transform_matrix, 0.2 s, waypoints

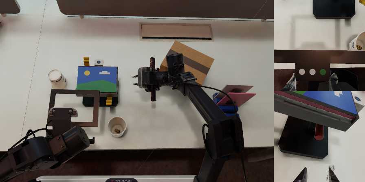R 425 -62 131, 17 86 -48, 93 2 36, 26. L 192 157 212, 51 -1 -86, -1 -100 1, 40. Camera 8 -11 957, 41 -6 -91, -2 -100 6
right matrix: -0.323 0.931 0.170 0.425 0.510 0.020 0.860 -0.062 0.797 0.364 -0.482 0.131; gripper: 0.026
left matrix: 0.859 -0.012 0.512 0.192 -0.007 -1.000 -0.011 0.157 0.512 0.006 -0.859 0.212; gripper: 0.040

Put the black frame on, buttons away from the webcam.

right matrix: -0.246 0.961 0.124 0.427 0.504 0.017 0.864 -0.066 0.828 0.275 -0.488 0.131; gripper: 0.028
left matrix: 0.871 -0.030 0.490 0.222 -0.025 -1.000 -0.018 0.137 0.490 0.004 -0.872 0.222; gripper: 0.000
